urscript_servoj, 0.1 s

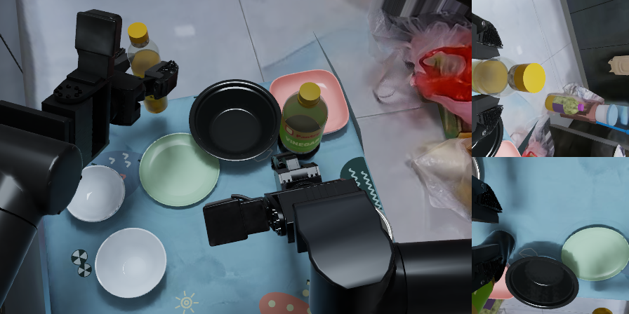R joints -49 -29 85 -109 28 80 45, 473 -105 106, 48 -2 -88, 88 0 48, 28. L joints -48 20 -46 -69 43 36 1, 687 58 184, 71 -41 -57, -49 -87 0, 41. Camera 167 39 921, 41 -9 -91, -22 -97 0
servoj([-0.8562, -0.5075, 1.4809, -1.9030, 0.4952, 1.3930, 0.7907]) # right
rq_move(169) # right
servoj([-0.8365, 0.3546, -0.8087, -1.2054, 0.7489, 0.6240, 0.0137]) # left
rq_move(129) # left

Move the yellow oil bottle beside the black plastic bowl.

servoj([-0.8245, -0.5984, 1.4984, -2.0433, 0.5171, 1.4385, 0.7951]) # right
rq_move(168) # right
servoj([-0.8591, 0.2833, -0.8321, -1.1088, 0.7188, 0.5846, 0.0097]) # left
rq_move(255) # left
